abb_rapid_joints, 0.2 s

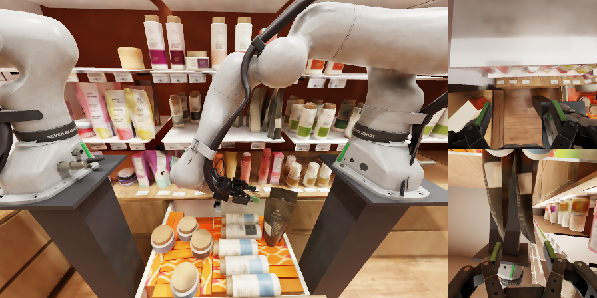R joints 82 83 1 -72 -3 79 -5, 51 -149 394, -9 -96 -25, 99 -6 -12, 68. L joints 27 -86 32 -157 15 97 39, 137 683 956, 49 -1 -87, 1 -100 2, 91. Camera -427 -3 851, 89 -3 -46, -2 -100 1
T_ROB_R: MoveAbsJ [81.7,82.6,1.4,-71.6,-2.9,78.8,-5.4], vmax, fine, tool0;
T_ROB_R: g_MoveTo 68.3;
T_ROB_L: MoveAbsJ [26.7,-86.3,32.3,-157.0,15.2,97.0,38.6], vmax, fine, tool0;
T_ROB_L: g_MoveTo 90.7;

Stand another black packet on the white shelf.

T_ROB_R: MoveAbsJ [78.7,87.6,2.7,-65.0,2.1,76.3,-3.6], vmax, fine, tool0;
T_ROB_R: g_MoveTo 67.9;
T_ROB_L: g_MoveTo 90.8;
